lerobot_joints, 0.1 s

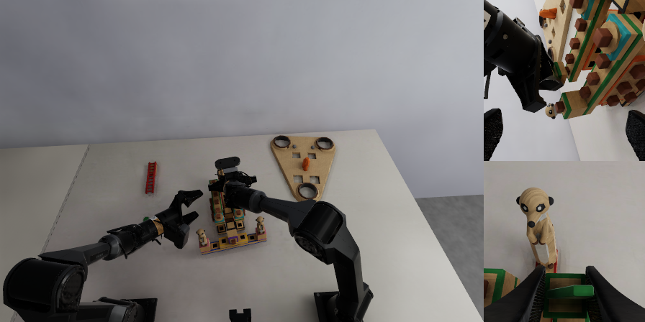R joints 48 118 -80 -54 33 79, 416 10 129, 70 13 -70, 18 -98 -1, 30. L joints -11 86 -20 51 -47 65, 294 120 168, 62 -70 -36, -23 27 -93, 99. Camera -96 -35 887, 62 0 -79, -3 -100 -3
{"right_j1.pos": 48.2, "right_j2.pos": 117.8, "right_j3.pos": -80.0, "right_j4.pos": -54.1, "right_j5.pos": 33.4, "right_j6.pos": 78.6, "right_grip.pos": 31, "left_j1.pos": -11.0, "left_j2.pos": 86.1, "left_j3.pos": -20.3, "left_j4.pos": 50.9, "left_j5.pos": -47.4, "left_j6.pos": 64.6, "left_grip.pos": 99}

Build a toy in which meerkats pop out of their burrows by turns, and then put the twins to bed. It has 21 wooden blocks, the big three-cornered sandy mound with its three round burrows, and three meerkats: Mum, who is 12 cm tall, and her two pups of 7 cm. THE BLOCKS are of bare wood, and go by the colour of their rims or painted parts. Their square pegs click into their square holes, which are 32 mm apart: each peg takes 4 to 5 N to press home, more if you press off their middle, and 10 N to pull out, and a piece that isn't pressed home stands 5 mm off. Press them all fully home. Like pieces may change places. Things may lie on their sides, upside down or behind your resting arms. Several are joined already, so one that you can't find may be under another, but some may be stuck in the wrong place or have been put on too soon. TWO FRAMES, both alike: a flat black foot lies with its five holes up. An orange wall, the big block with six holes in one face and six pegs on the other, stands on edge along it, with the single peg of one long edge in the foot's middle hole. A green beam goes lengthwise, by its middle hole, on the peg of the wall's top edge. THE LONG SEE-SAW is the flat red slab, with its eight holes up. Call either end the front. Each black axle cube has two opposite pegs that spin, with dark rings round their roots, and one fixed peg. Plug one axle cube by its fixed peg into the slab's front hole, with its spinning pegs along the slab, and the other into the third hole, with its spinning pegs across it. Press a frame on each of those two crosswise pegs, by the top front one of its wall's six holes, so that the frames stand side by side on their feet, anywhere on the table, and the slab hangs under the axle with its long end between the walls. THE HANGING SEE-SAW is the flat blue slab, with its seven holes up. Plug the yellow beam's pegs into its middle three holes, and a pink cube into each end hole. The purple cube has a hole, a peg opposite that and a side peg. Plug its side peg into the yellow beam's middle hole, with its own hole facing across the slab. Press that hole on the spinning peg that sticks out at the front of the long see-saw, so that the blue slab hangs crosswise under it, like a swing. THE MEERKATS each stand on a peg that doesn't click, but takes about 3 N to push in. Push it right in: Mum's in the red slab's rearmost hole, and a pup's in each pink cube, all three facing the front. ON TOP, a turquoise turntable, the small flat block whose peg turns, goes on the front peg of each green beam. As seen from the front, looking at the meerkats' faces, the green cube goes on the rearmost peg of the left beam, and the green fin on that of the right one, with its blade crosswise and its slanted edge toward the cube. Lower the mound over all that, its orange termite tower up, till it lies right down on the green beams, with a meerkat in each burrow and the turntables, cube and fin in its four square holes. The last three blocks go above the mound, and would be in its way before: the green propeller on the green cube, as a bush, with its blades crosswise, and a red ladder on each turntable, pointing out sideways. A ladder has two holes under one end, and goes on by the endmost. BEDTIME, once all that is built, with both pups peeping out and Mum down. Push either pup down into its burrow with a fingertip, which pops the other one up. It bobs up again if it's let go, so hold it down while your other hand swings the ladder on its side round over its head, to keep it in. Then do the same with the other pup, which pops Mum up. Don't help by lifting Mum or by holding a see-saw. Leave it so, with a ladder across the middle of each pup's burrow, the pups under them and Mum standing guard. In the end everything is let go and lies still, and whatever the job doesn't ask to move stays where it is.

{"right_j1.pos": 47.8, "right_j2.pos": 118.1, "right_j3.pos": -80.0, "right_j4.pos": -53.3, "right_j5.pos": 33.9, "right_j6.pos": 78.4, "right_grip.pos": 0, "left_j1.pos": -11.0, "left_j2.pos": 86.1, "left_j3.pos": -20.3, "left_j4.pos": 50.9, "left_j5.pos": -47.4, "left_j6.pos": 64.6, "left_grip.pos": 99}
